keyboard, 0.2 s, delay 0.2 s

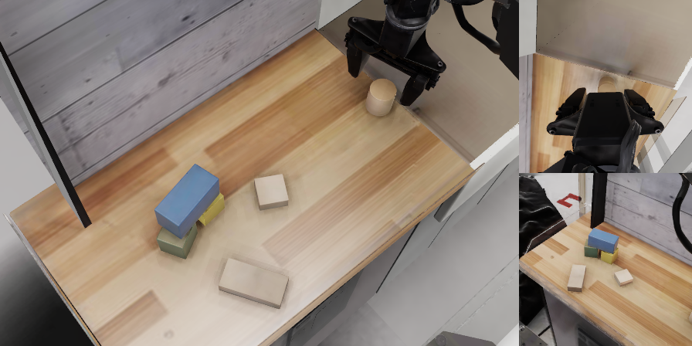R 130 517 374, -1 100 1, 82 1 -57, 49. Camera 568, 0 89 46, 100 -1 0

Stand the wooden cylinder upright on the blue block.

> f11
